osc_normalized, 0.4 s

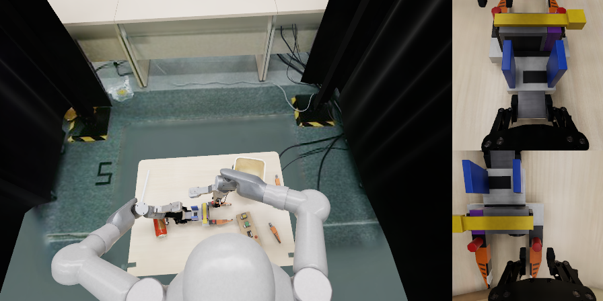R 405 50 81, -1 25 -97, 100 1 -1, 28. L 356 188 27, 1 -77 -64, -100 -2 0, 36. Camera 48 -8 1299, 46 -1 -89, -6 -100 -2

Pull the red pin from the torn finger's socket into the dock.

[0.001, 0.015, -0.051, 0.001, -0.001, 0.000, 0.20, 0.000, 0.000, 0.000, 0.000, 0.000, 0.000, 1.00]
